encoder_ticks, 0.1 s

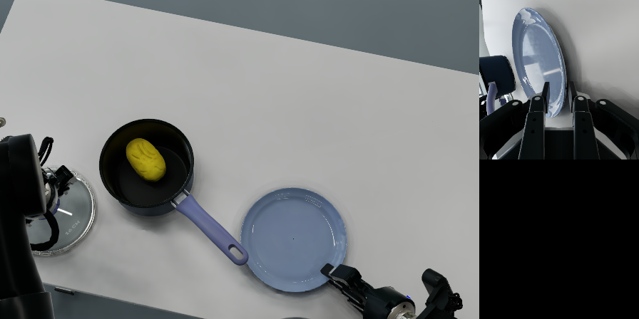R joints 55 -29 -32 90 -15 -17 23, 300 -84 27, 43 65 -63, -35 -52 -78, 28. L joints -91 24 83 -80 -35 -3 2, 318 448 45, 11 17 -98, 83 -56 0, 81. Camera 78 39 1182, 33 7 -94, 20 -98 0
2674,1723,1680,3071,1873,1857,2310,28,1008,2325,2993,1136,1652,2008,2072,81

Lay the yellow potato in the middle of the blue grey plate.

2679,1694,1672,3094,1865,1856,2318,28,945,2338,3011,1085,1658,2010,2083,82
